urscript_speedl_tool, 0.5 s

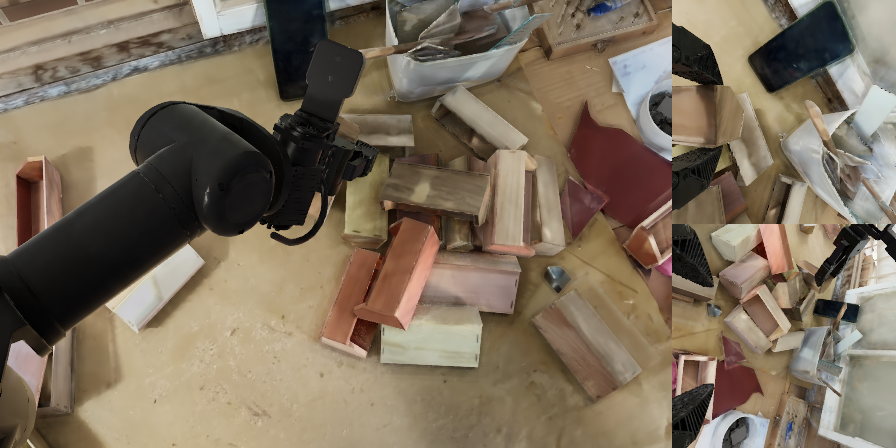R 395 744 250, -55 59 59, 74 1 68, 95. L -3 843 433, 17 80 58, 92 8 -37, 59. Camera 944, 0 94 35, 100 0 0

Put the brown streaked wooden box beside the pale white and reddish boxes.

speedl(in_tool([0.000, 0.000, 0.000, 0.00, 0.00, 0.00]), a=5) # right
rq_move(0) # right
speedl(in_tool([0.026, -0.042, -0.069, 0.00, 0.00, 0.00]), a=5) # left
rq_move(166) # left
